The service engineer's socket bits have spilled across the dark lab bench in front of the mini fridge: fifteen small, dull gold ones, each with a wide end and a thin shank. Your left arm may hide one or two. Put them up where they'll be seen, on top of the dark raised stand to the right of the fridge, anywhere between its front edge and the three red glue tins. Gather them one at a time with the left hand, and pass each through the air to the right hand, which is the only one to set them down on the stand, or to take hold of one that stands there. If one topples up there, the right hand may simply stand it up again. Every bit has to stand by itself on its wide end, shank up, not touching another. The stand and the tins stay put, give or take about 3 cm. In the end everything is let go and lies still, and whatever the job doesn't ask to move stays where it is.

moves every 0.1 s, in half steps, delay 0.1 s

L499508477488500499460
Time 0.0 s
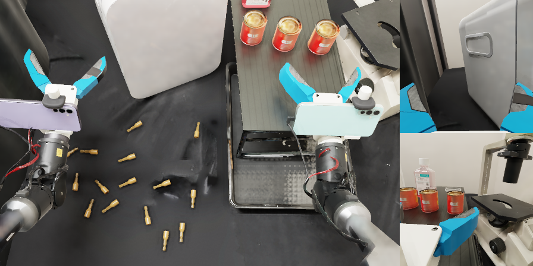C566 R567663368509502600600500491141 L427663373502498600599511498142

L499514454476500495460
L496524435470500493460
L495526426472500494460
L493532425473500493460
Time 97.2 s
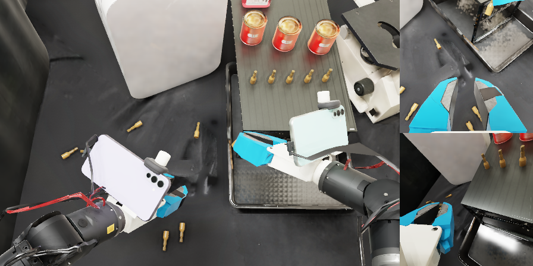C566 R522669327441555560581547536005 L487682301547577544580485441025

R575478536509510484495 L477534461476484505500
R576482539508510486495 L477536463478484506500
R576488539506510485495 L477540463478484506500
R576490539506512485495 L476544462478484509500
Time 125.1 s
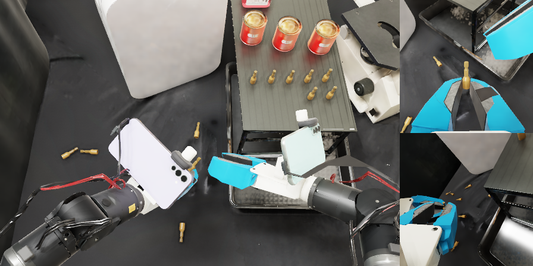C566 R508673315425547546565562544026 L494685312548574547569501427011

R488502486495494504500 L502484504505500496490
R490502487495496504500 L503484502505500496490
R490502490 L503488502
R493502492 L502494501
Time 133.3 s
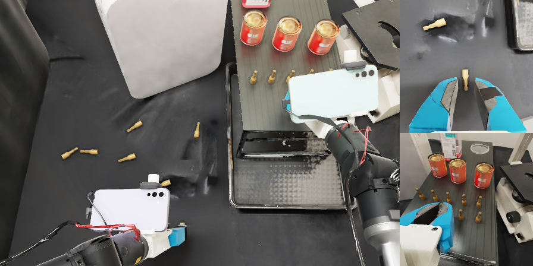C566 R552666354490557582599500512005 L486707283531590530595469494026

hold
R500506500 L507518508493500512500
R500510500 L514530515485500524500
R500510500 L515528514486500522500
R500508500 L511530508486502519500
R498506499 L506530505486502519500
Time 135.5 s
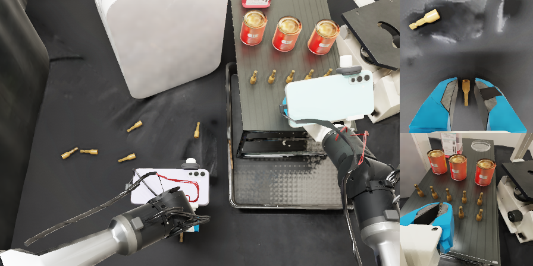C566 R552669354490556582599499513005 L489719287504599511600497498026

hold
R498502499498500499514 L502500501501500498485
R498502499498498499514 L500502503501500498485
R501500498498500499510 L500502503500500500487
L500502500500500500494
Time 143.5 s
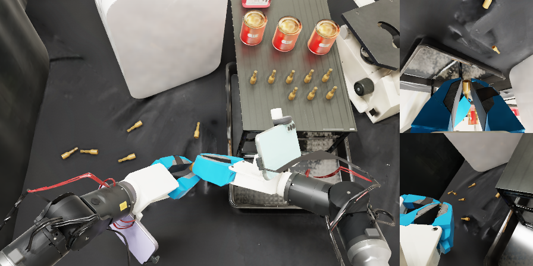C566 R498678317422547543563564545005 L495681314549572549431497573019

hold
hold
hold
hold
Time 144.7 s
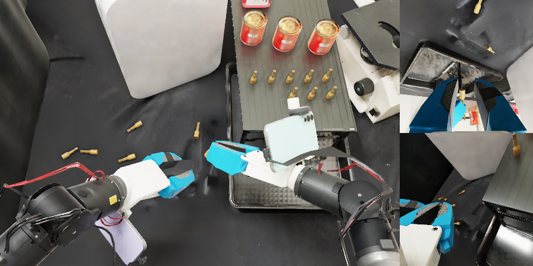C566 R507671323433552553574554541005 L490675312543578545435493576025

R561472545513518480495 L468564493478512526500
R564474548514518481495 L471566496479512525500
R565474550514518481495 L474564498479512522500
R566476552513518480495 L477564498480510520500
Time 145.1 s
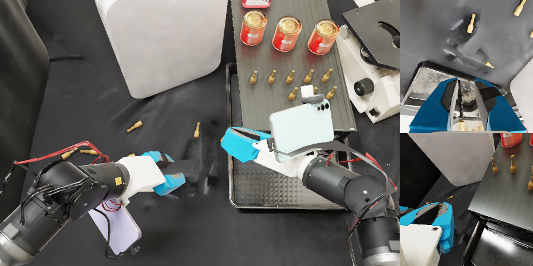C566 R515668329443555561582543538005 L485682313535587536441491580025

R565480553513518480495 L477564498481510519500
R567484554511518478495 L478564496481510519500
R568490556511518478495 L480564497481510519500
R569492558511518478495 L480562497480510517500
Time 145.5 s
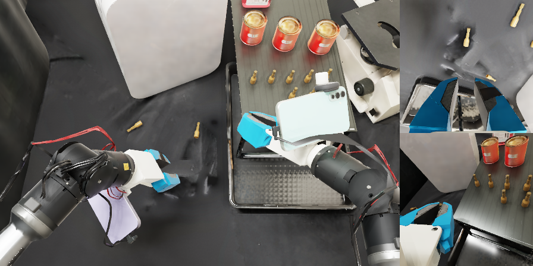C566 R525664337454557568589531534005 L483690315528592528446491584025

R568494560511520478495 L480562497480510517500
R563494556509520477495 L481560496483510517500
R548494543509514482495 L484548491485508514500
R537496537509512482495 L486542489485506514500
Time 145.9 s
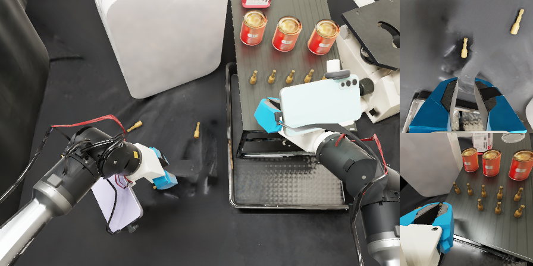C566 R534664345468559574595520526005 L481698316522595521451493587025

R529498534509512484495 L484538491485506514500
R527496535509512484495 L484538491486506512500
R526494532510510487495 L484536488486506512500
R521492528510508487495 L484532488487506510500
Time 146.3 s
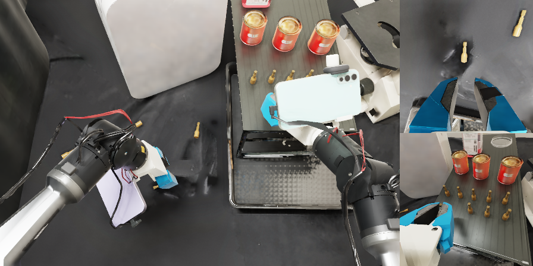C566 R538665349477559577597511521005 L481702317519597516454494588025

R515490521507506490495 L484526488488504509500
R510492520507506490495 L484526485488504509500
R510496520508508489495 L484528485487504510500
R508496523508508489495 L484532488486506512500
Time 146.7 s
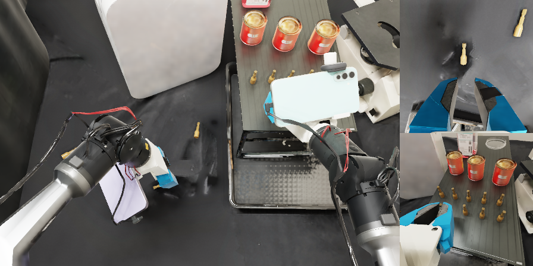C566 R540666351482559579598506517005 L481704317517598514455495589025

R509498524510508487495 L485532486486506512500
R507498518507506490495 L486526485488504509500
R503496512505502494495 L485520484490504507500
R502494507 L485516484491502506500
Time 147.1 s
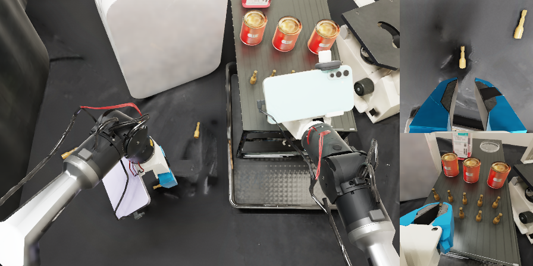C566 R541666353489558581599501513005 L481706318514598511457496590025

R501494506 L487516483492502507500
R499492504 L487516483492502507500
R498492506 L486516485491502506500
R499492504 L490512487492502504500
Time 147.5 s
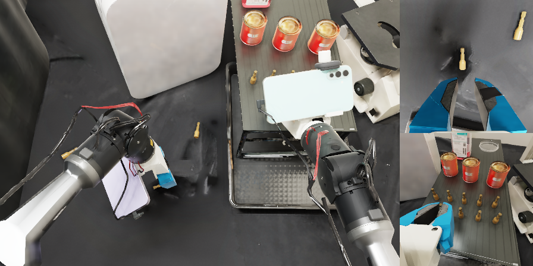C566 R542667353490558581599500513005 L480707317513599510458497591025

R499494504 L494508491
R499496504 L498502496
hold
hold
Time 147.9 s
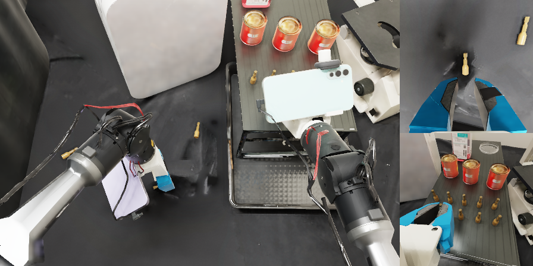C566 R541666354489557581599500513005 L479708316511599507459498591025

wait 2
R500506500 L502518501
R500512500 L503532500499500502500
R500518500 L504540501496500502500
R501522498 L506538502
R501520498 L508532503
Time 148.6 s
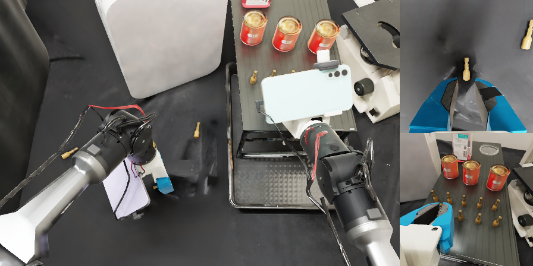C566 R541667355489556582599499514005 L479712315509599504459500591025

R501516498 L509526504
R501514498 L509524504500500500500
R501514498 L508522503
R501516498 L509522502
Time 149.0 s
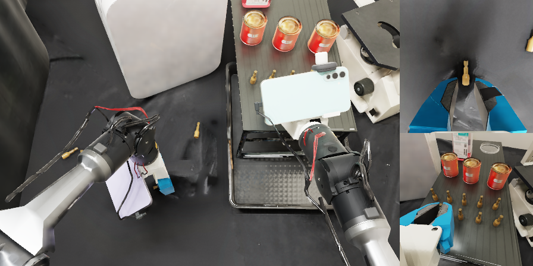C566 R541668355489556582599499514005 L479716315509600503458501591025

R501516498 L509518504
R502512497 L508514503
R502510497 L507510500
R502508497 L507506500
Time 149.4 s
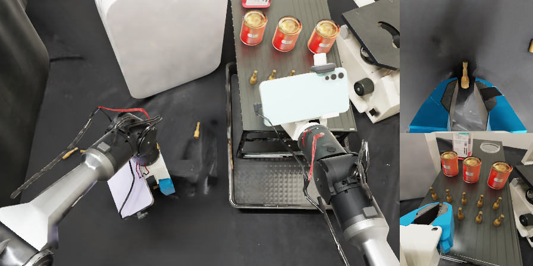C566 R541669355489557582599498514005 L479718316508600503458501591025

R502508497 L507506500
R502508497 L507504500
R502506497 L507504500
L506504499
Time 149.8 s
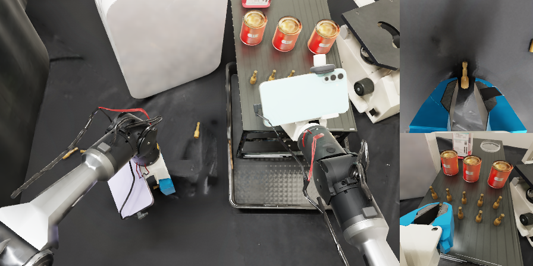C566 R541670355489557582599498514005 L479718316509600503458501591025

L504504498
hold
hold
hold
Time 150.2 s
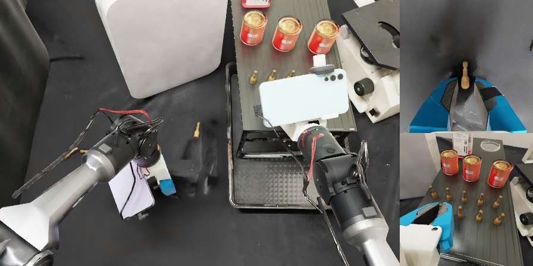C566 R541670355489557581599498514005 L480719316509600504459500591025

hold
R498500499502500501514 L500500500500500500486
R498500499502502501514 L500502500500500500486
R498500499500500500510 L500502500500500500487
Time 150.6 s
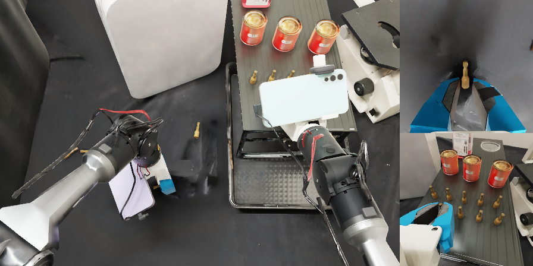C566 R541670354489557581599499514012 L480719316509600504459500591016

L500502500500500500494
R500496500
R500496500
R499496502
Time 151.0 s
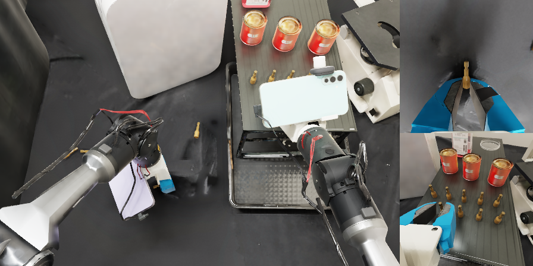C566 R541671354490557581599499514018 L480719316509600504459500591011

R502482484 L500484500
R504468468 L498466499
R504470454496496509500 L501442498509506492490
R502478450491492516500 L504422495519512484490
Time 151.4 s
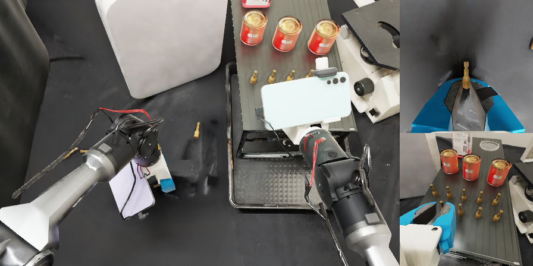C566 R542669352489557581599499514018 L480718316509599504459500591011

R491486451490486520509 L509406492527516480490
R480488453492484521509 L513404490530516480490
R477490463494486518500 L514420498526512482490
R473492465495486516500 L521420498527512483490
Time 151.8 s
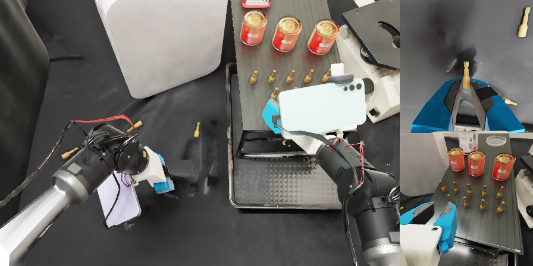C566 R541666345478559578597510520026 L481705314519597515466492594011

R471498461495486516500 L526416495527514483490
R475500464495488514500 L526422495526512485490
R468504459494486515500 L518444499532550501490
R464506454493486517500 L509470502540588520490
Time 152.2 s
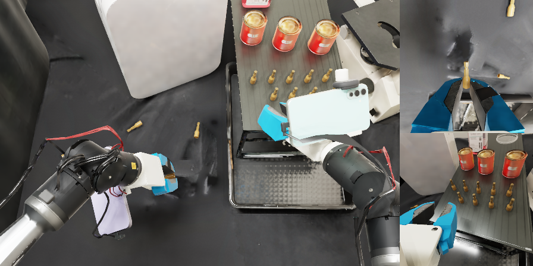C566 R537664340468558575595519526026 L484694313528593526473482595011

R459510447491486518500 L502484504547618534490
R455512447491486518500 L502484504551628538490
R454512448491486518500 L502484507551632538490
R455514449490486517500 L501484508551632538490
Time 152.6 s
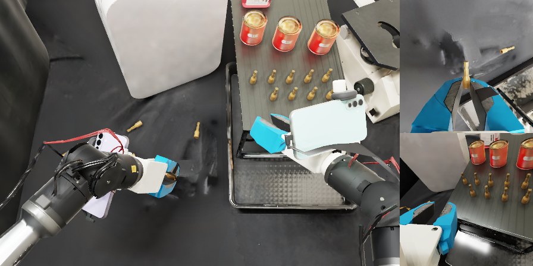C566 R532665333458557571591528531026 L485693311530592527537463585011

R454512451489484519500 L503482510553632539490
R452512450490484520500 L504484508552630541490
R450512450490484520500 L504484508550630540490
R450514450491486518500 L503484510552630541490
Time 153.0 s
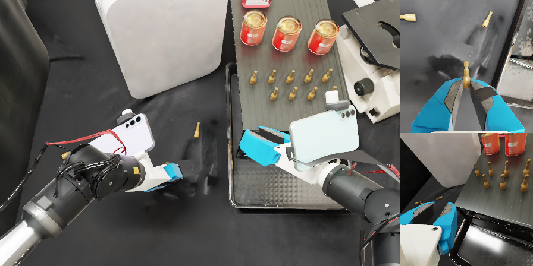C566 R525667327448556565586537536026 L485694309531591526589462525011

R450514453489486519500 L499486512552632541490
R449514455489484519500 L498486509552632541490
R449514458489484519500 L508464506549594524490
R455512464490486517500 L518446503542554507490
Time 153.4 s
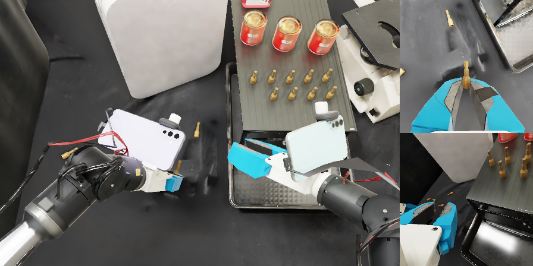C566 R519669321440554559580546540026 L485693310532591526585484450011

R461514469490488517500 L523436502535524493490
R471510476490490513500 L515448506523510492490
R469512477490488513500 L514458511524508491490
R469514477489488514500 L514464511524508491490
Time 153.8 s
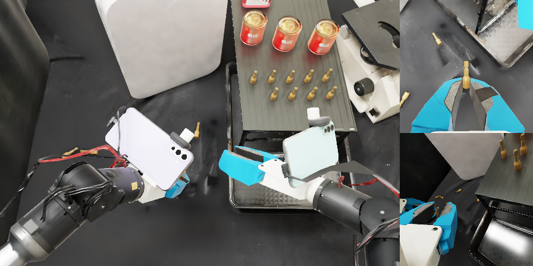C566 R514670318434551555575551542026 L488687309539586533575491434011

R468516476489488514500 L516466512527508490490
R469514477489490514500 L516466512526508492490
R476510482492492511500 L512470514519506494490
R477508483490492510500 L511476516519504494490
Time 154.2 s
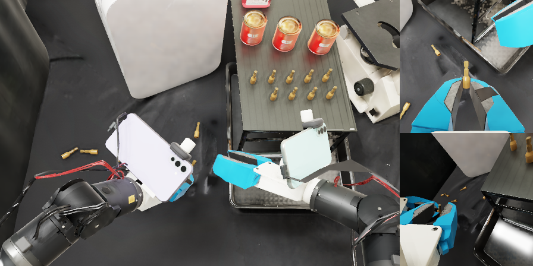C566 R511672316429549550570556544026 L491685309544580540571495430011

R476508485489492512500 L510482517519504494490
R475510484489490512500 L513486517520504493490
R475510484490490513500 L513486520522504491490
R477508483492490511500 L510484517518504493490
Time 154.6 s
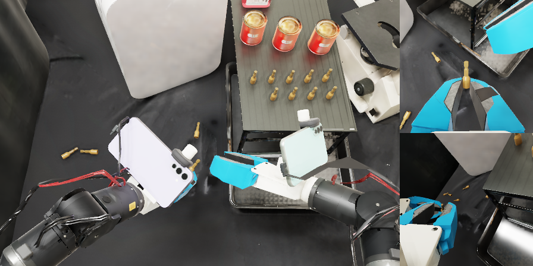C566 R509673316426548548567559544026 L493685310547576545569499428011

R482506484493494510500 L505480514512502494490
R485504486492494507500 L503478510508500496490
R490504487494496505500 L501476508507500498490
R490502487494496505500 L500478507507500498490
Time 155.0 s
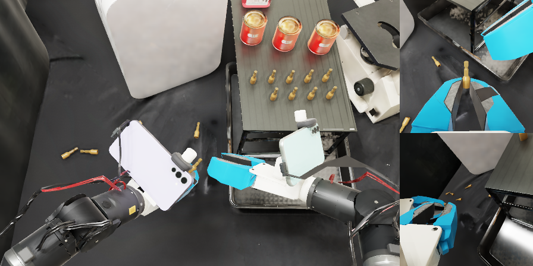C566 R508673315425547546565561545026 L494686311549574547569500427011

R490502487494496505500 L498478509507500498490
R490502490495496504500 L500482507
R495502494 L501488506
R497502498 L501492506
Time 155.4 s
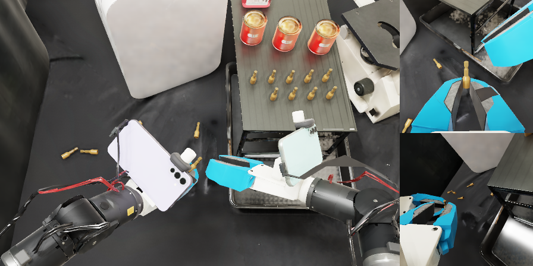C566 R507673314423547544564562545026 L494684312550572548568501427011

L500494503
L502496501
L502496501
hold
hold
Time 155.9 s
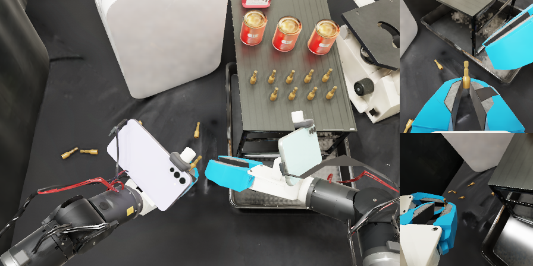C566 R506674314423547543563563545026 L494684312550572549569502427011

hold
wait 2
R480508510
R461518519
R458522526
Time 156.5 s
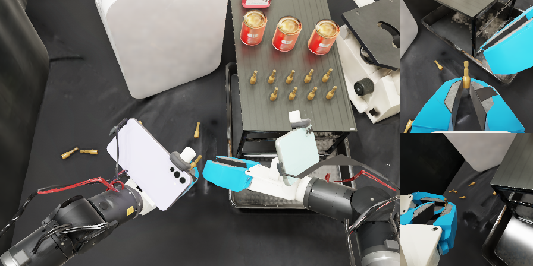C566 R504674313422547542562564545026 L494683312550572549569502427011

R467522531
R485514524503504500494
R495506516503504500494
R503502510
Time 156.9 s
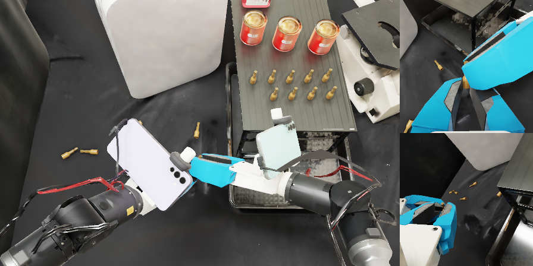C566 R498677316422546541562565544022 L494683312550572549569502427011

R506502509
R505502506
R504502505
R504502505502502497494
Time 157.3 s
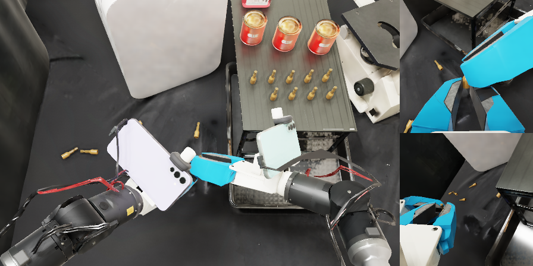C566 R498677317422546542562565544021 L494683312550572549569502427011

R503502502501502498494
hold
hold
hold
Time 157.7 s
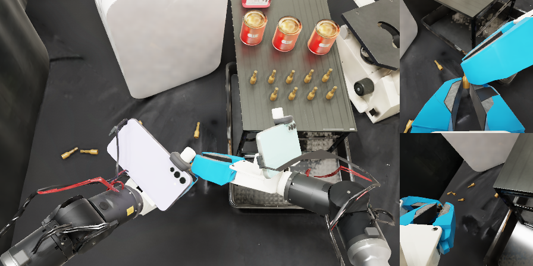C566 R498678317423547543563564543015 L494683312550572549569502427011

hold
R500496500503500500484
R500496500503500500484
R502500501501500498494
